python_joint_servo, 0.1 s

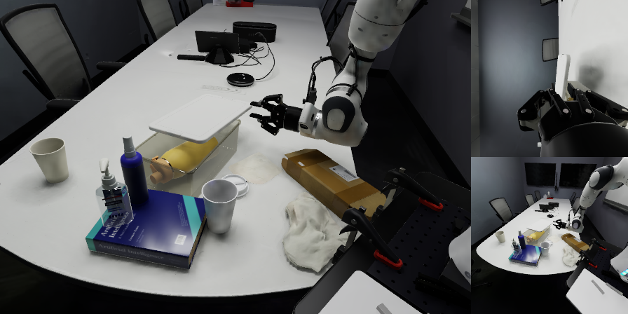R joints -24 63 -4 -101 134 100 102, 698 -172 143, 95 31 -3, -3 0 -100, 39. Camera 79 543 610, 57 -59 -57, -70 -72 5
arm.servo_j([-0.426, 1.101, -0.078, -1.766, 2.337, 1.743, 1.787])
arm.gripper.move(0.039)

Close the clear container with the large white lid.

arm.servo_j([-0.428, 1.126, -0.074, -1.753, 2.343, 1.759, 1.816])
arm.gripper.move(0.040)
